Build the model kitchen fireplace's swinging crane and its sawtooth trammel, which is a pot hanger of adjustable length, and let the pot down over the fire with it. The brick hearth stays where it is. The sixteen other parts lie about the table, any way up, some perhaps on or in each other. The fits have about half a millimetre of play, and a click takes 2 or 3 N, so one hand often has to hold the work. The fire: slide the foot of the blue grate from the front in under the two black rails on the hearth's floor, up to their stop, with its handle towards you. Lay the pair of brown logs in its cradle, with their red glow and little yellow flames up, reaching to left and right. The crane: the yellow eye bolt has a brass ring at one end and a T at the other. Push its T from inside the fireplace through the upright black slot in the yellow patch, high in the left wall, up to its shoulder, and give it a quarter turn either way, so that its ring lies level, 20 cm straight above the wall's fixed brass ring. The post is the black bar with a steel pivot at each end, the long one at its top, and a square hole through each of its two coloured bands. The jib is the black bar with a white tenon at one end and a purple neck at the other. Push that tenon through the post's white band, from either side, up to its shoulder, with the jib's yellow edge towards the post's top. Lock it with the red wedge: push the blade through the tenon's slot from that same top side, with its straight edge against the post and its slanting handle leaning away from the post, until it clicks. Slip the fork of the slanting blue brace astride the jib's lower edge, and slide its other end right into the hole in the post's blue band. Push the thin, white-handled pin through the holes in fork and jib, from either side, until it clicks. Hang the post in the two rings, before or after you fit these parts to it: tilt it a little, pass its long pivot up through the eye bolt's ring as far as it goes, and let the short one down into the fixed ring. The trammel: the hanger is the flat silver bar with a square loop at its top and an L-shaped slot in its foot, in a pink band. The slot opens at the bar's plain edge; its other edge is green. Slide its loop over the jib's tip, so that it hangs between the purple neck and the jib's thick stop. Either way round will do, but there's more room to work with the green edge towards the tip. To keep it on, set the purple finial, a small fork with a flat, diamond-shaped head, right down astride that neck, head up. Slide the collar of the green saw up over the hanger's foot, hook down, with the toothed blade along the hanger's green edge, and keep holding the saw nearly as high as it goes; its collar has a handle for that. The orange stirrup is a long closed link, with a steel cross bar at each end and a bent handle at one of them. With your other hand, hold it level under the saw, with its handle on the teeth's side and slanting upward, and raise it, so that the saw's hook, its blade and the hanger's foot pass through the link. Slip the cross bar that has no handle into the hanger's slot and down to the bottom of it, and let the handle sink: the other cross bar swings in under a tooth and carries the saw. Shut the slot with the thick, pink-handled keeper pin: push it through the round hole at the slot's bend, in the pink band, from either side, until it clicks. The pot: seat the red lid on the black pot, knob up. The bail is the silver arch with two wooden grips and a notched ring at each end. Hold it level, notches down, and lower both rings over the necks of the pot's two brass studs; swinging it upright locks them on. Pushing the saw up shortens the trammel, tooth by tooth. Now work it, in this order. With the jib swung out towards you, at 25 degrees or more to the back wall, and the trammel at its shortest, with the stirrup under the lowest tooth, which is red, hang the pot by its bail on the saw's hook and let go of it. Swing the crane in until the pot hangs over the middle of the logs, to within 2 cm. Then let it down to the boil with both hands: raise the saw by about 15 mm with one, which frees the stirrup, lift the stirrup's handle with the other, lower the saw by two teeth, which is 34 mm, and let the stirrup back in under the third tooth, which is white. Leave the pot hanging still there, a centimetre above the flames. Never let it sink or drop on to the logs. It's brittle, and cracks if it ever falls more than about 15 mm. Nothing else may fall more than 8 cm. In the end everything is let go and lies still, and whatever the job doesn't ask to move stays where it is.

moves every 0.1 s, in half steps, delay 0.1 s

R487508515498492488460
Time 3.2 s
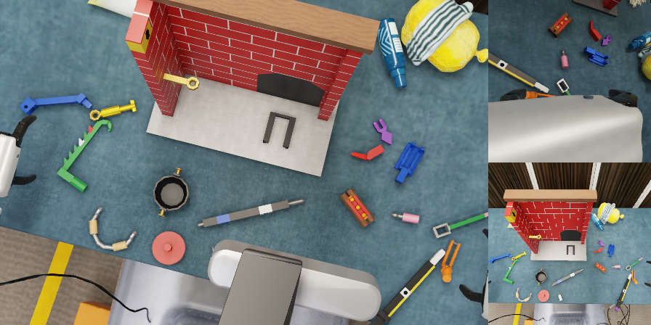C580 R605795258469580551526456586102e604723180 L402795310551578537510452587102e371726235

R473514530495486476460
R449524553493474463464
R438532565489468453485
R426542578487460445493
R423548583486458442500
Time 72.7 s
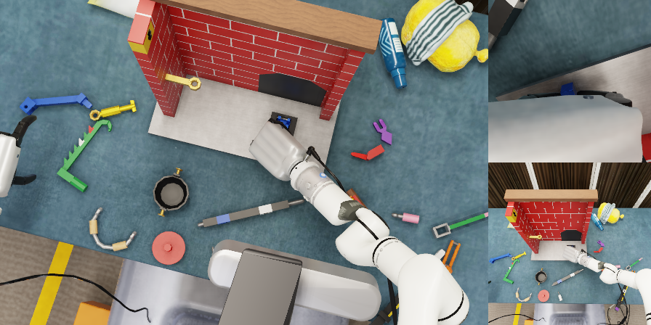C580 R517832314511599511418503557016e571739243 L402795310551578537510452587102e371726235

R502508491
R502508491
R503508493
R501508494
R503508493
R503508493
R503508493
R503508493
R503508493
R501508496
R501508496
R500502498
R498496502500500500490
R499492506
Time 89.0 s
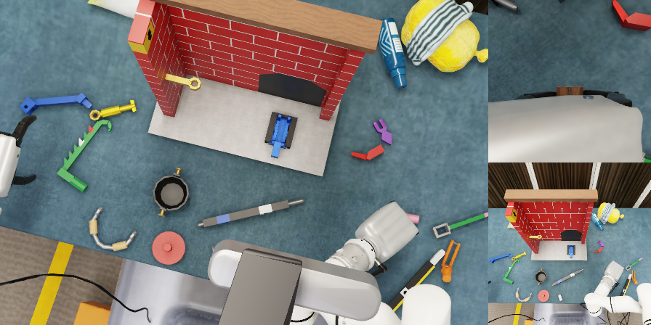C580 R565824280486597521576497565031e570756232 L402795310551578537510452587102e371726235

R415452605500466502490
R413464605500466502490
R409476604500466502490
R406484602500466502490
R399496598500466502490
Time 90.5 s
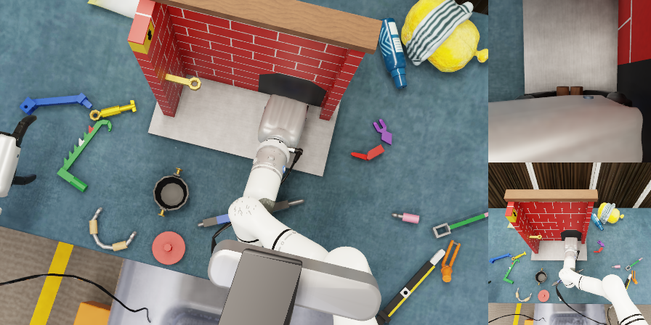C580 R514826327474596506525500597031e541747247 L402795310551578537510452587102e371726235

R500496502
R500498500
hold
hold
hold
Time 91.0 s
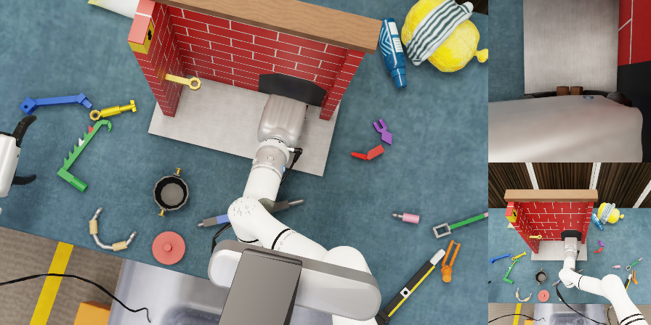C580 R514825328475597506524500597031e540746247 L402795310551578537510452587102e371726235

R500506500
R500512500
R498512498
R496512499
R496514499
R496512499
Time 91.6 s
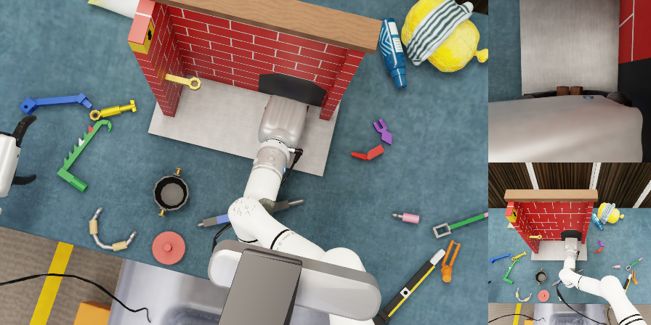C580 R514828328475597507525500597031e539747247 L402795310551578537510452587102e371726235

R498512498
R498514500e486496501
R498512498e486494503
R498508498
R498508500
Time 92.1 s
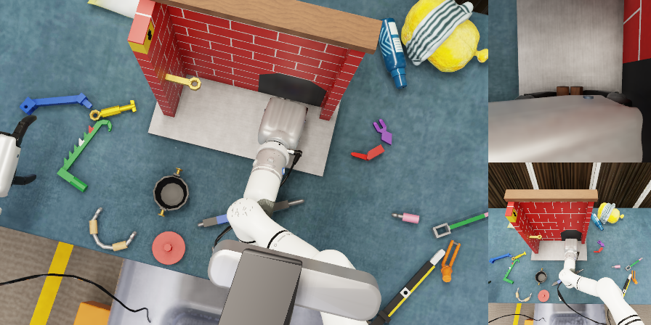C580 R514831328475597507524500597031e537747246 L402795310551578537510452587102e371726235

R498508498
R496504499
R496502499
R496502499
R496502499
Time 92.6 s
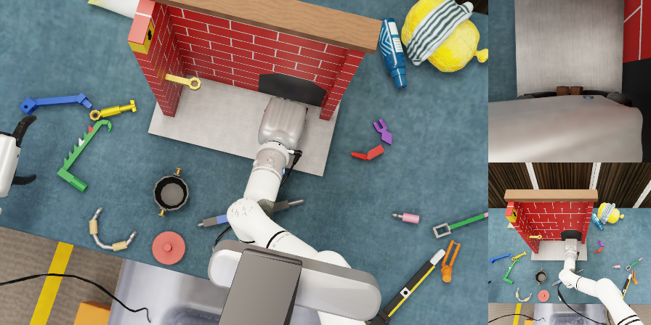C580 R514831328475597507524499597031e536748246 L402795310551578537510452587102e371726235

R495502497
R495502497
R495502497
R498502498
hold
hold
R498502498
R498502498
R498502498
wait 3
R500500498500500500514
R500500500
R500498500500500500514
R502496502500500500505
R504496501500502500513
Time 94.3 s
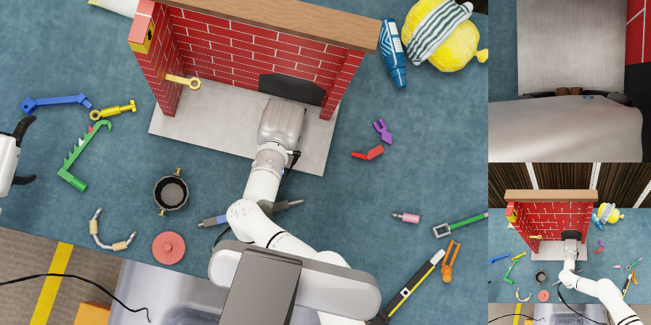C580 R513832327475596506524500597034e536748246 L402795310551578537510452587102e371726235

R507494503502502498513
R509482502502502498509 L509512515493490497460
R511470502e516468519 L518526529485480495460
R515460503e523460522 L542542547473466489467
R515456505 L553554559467456486487
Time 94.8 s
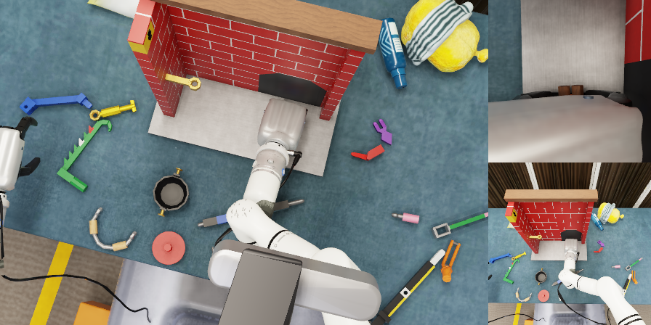C580 R514829327475597506524500597043e538745247 L403799314546581537499459591057e374728238

R511464504 L574566563463448479494
R511472502 L580576566461444477500
R509484502 L585576559465450478500
R507490503 L576570552472458483500
R505496503 L556562538482470489500
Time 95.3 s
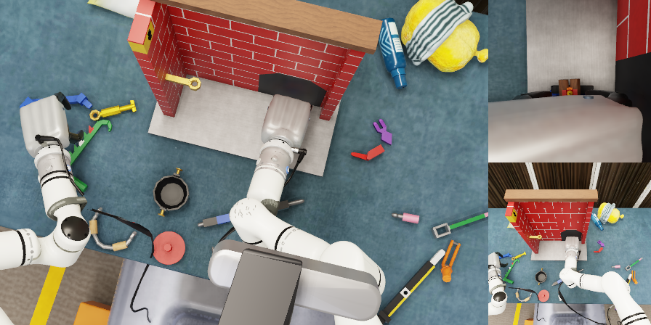C580 R515823327475597506524500597043e542740250 L417817329541586530455491589046e390740256

R505496505 L545556530489482494500
R505496505 L528544519493490497500
R502496502 L523532512
R502496502e499488504 L511516504
R502496502e499488504 L506506501
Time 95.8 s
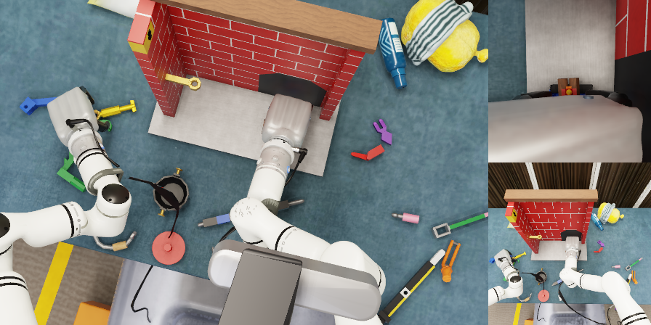C580 R516823327475597507524500597043e542740250 L425828334541587528444500583046e404748263

R503494505
R503494505
R503494505
R503494504
R503494504
R503494504
R505494505
R505494505
R503496504
R503496504
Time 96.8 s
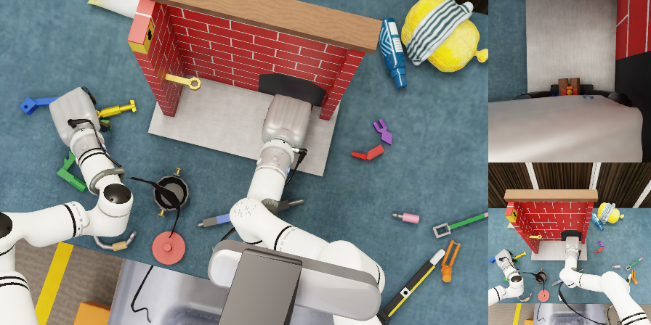C580 R516823327475597507524499597043e541739250 L426828334541587528444500583046e405749263

R503496504
R503496504
R503496504
R503496504
R502498502
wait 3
L505512503
L509522506
L514526507
L512524508
L509520506498500500500
L505512503
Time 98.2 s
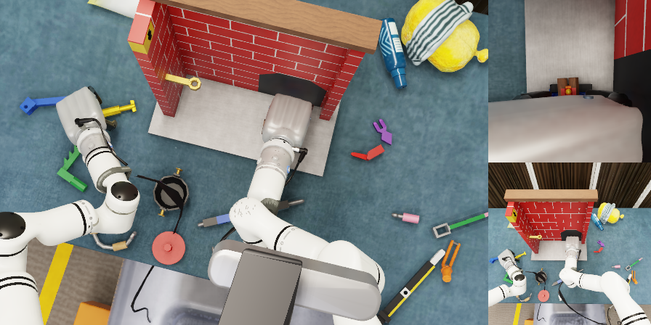C580 R516822327475597507525499597043e541739250 L428833336541587528444500583046e409752263

L504510501
L504510501
L507512503
L505508503
L502504502500498502492
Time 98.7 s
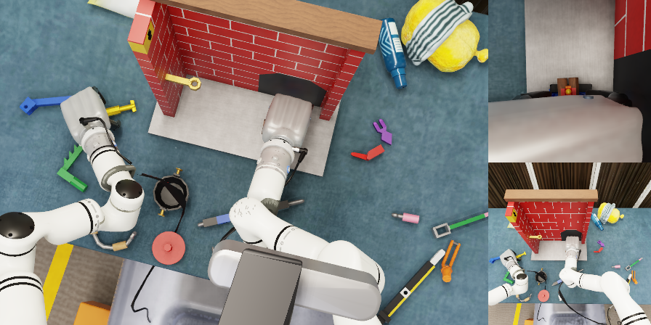C580 R516822327475597507525499597043e541739250 L429836337541587528444501583046e412753263

L500502502500498502492
L500502500500500500488
L500502500500500500492
L500504500500500500488
L500504500500500500492
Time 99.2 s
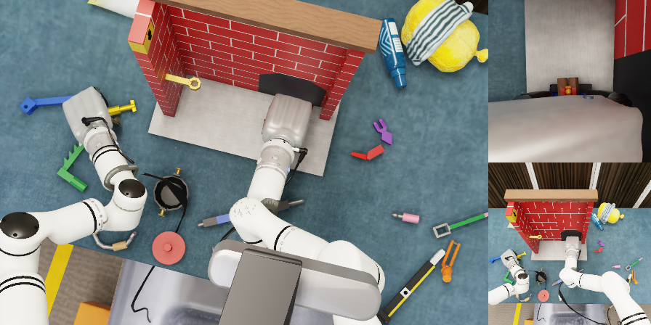C580 R516822327475597507525499597043e541739250 L430836337541587528443500582027e413754263

L500502502500500500478
L500500502500500500482
L500500500500500500485
L500500500500500500485
L500500500500500500485
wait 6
L500486500
L500472500
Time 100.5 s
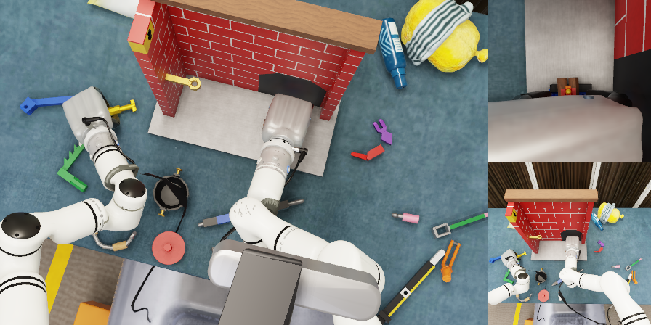C580 R516822327475597507525499597043e541739250 L430837337541587528443501582019e413754263

L496476501
L494490501
L496500499
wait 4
L493492507502496500490e498496502
L479468529509490496490e498484509
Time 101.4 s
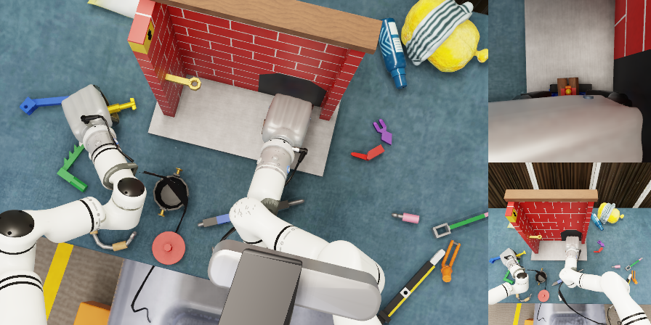C580 R516822327475597507525499597043e541739250 L430833337541587528443501582019e412751264

L463430560520478490490e496468519
L446386588530468486490e496448529
L438346608539460480490e497432535
L430306618550456474490e497416537
L429268616558452464490e499400535
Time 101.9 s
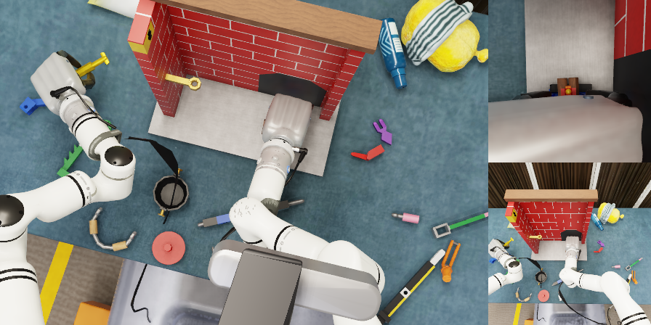C580 R516822327475597507525499597043e541739250 L419809355541570558423493564019e411740270

L430236602565448457490e502388530
L439208582571448449490e506378521
L445194554576450440490e508372511
L453188520580454433490e507368496
L460194485581458427490e509368482
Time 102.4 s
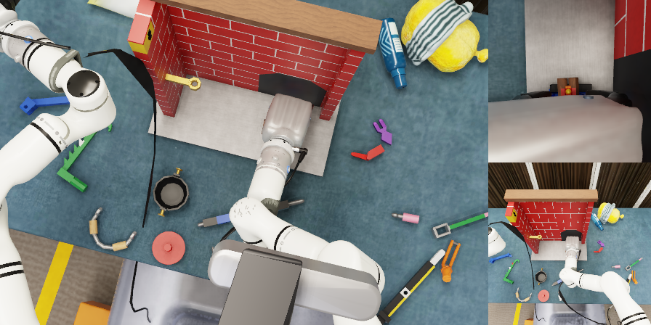C580 R516822327475597507525499597043e541739250 L403741375522504597403510522019e412713274

L469214455577464424490e508372468
L474238430574470422490e506380456
L478268409570476421490e499390445
L484304399562482422490e496404440
L489336396555488426490e495418436
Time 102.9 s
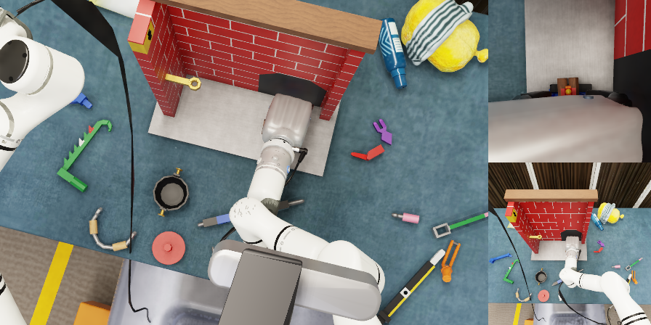C580 R516822327475597507525499597044e541739250 L396677360473444579425563519019e413684266

L496368399548492431490e492432438
L498396407539496441490e491446443
L501424422529500453490e490462451
L501448443522500465490e493474463
L501470465512500479490e496484478
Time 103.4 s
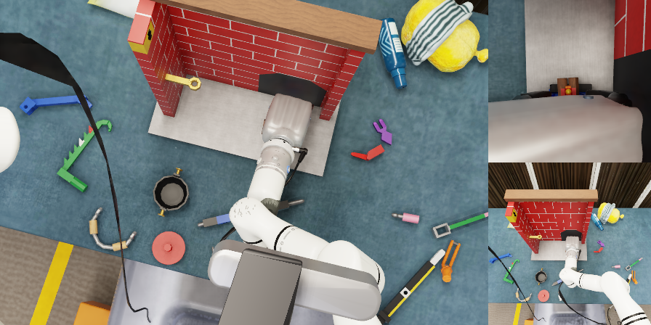C580 R516822327475597507525499597044e541739250 L395650338439444556462583542019e411669253

L501486485504500491490e498494490
L499496496
hold
hold
hold
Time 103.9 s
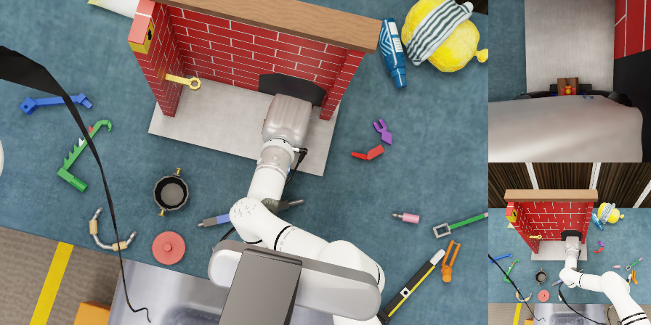C580 R516822327475597507525499597044e541739250 L395647335435446554468584545019e411668251

L519512513500506498490e499504504
L574550544495520493490e506512519
L648608577484538483490e518524537
L714664584473554475490e527536554
L751702560463558467490e530546559
L658632528475536478490e520530537
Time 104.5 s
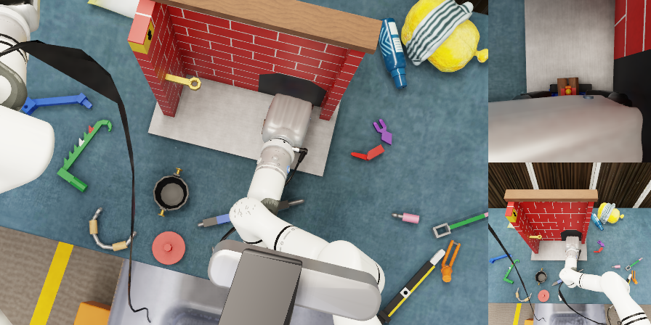C580 R516822327475597507525499597044e541739250 L427671348445464576494592539019e414672257

L658638497471534475490e520534537
L691672466458536465490e523546542
L655634467467532476490e521536533
L619608454469524480490e515534526
L613608441467520476490e515536526
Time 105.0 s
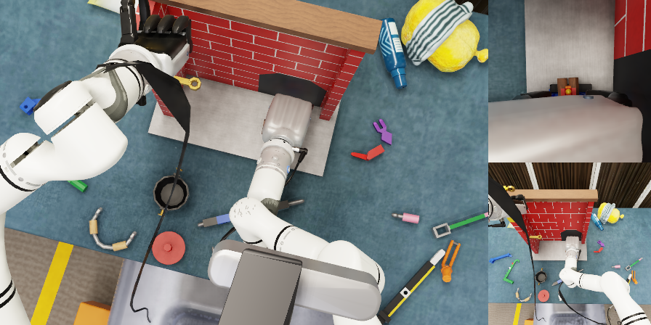C580 R516822327475597507525499597044e541739250 L467706345465499594524597510019e420681266

L604594440470520482490e514530522
L540536476489508494490e506512509
L509508496
hold
hold
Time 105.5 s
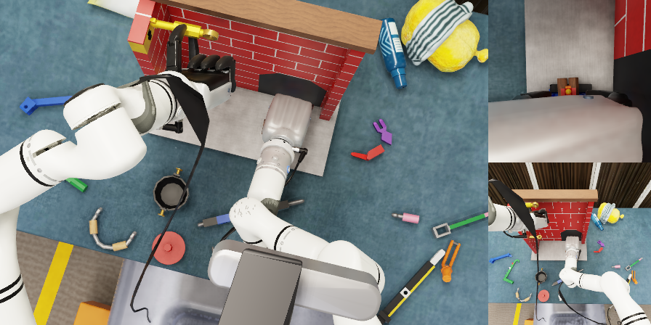C580 R516822327475597507525499597044e541739250 L481720337474516595533594493019e421686270

hold
L502520500
L500538500
L498550500
L498552500
L498544500
L498536500
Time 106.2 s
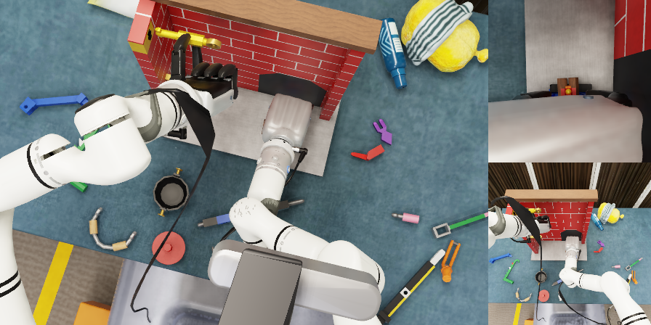C580 R516822327475597507525499597044e541739250 L482729336475516595533594493018e419689271

L498518500
L498506500
hold
hold
L494502501498502500490
L488502500
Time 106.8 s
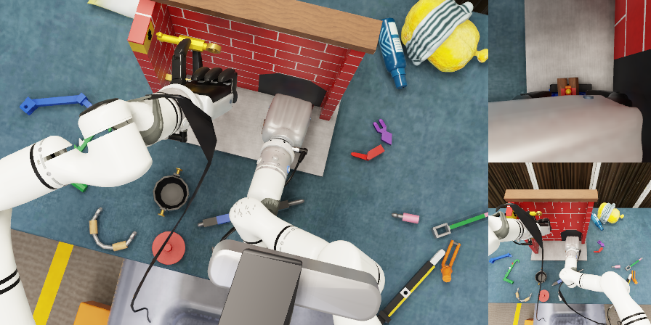C580 R516822327475597507525499597044e541739250 L482732336475516596533594493018e417691272

L484504499496502501490
L486502501
L486500503
L486500503
L486500503
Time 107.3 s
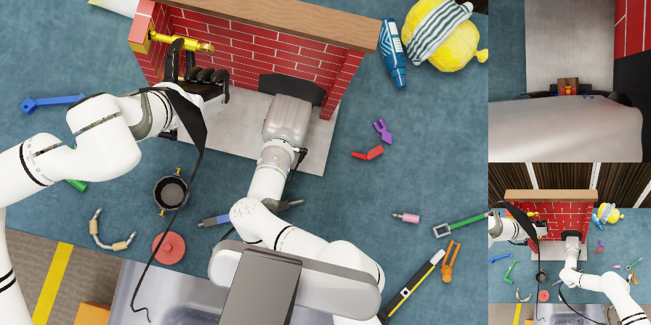C580 R516822327475597507525499597044e541739250 L479733337477517596532594491018e415692271

L484500503
L480502504
L481502506
L479504506
L500500500500500500490
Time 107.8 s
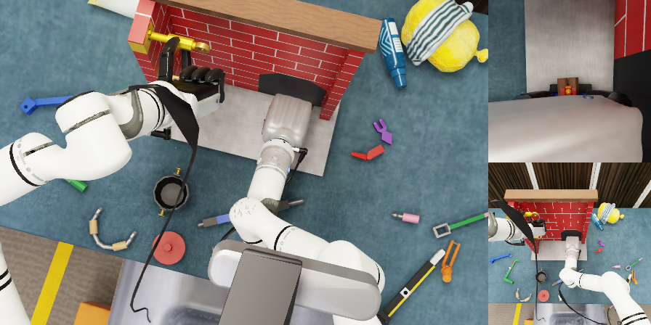C580 R516822327475597507525499597044e541739250 L477732337478518596533594490018e413692271

L500500500
hold
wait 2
L494502501
L490502502498502498490
L485502505
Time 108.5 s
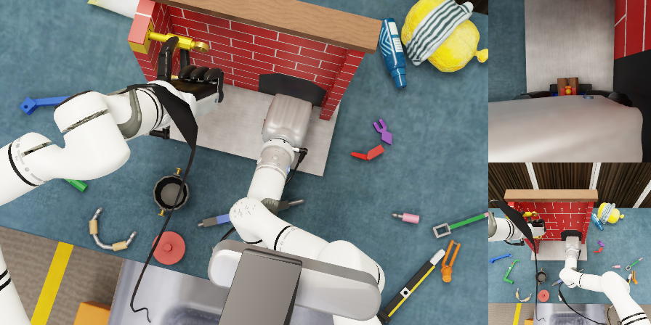C580 R516822327475597507525499597044e541739250 L477732337479518596533594490018e413692270

L481502506
L479502506
L481502506
L483502505
L483502505
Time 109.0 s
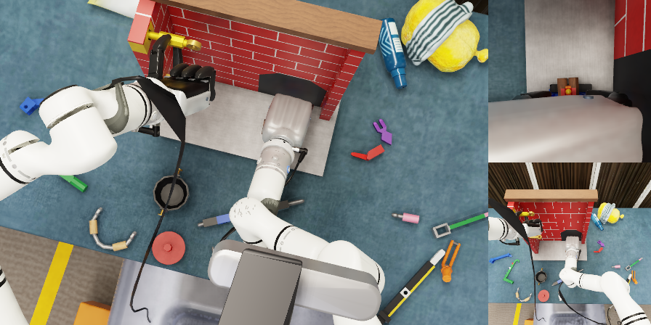C580 R516822327475597507525499597044e541739250 L474732338480518596534594489018e410692270

L481502506
L479502506500496502490
L475504507501494504490
L500500500500500500490
hold
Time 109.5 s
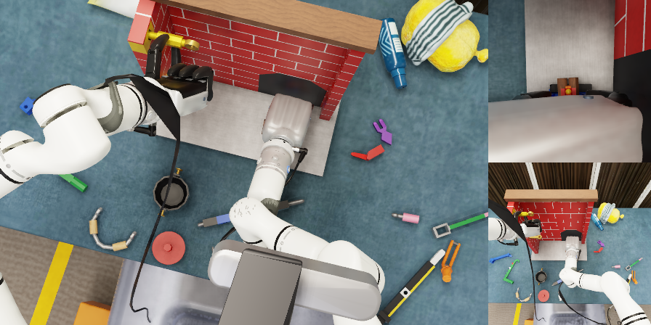C580 R516822327475597507525499597044e541739250 L474732338481519596534593489018e409692269

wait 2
L498502502501498504490
L498504502502494508490
L493502504501496506490
L490500502
L484500503
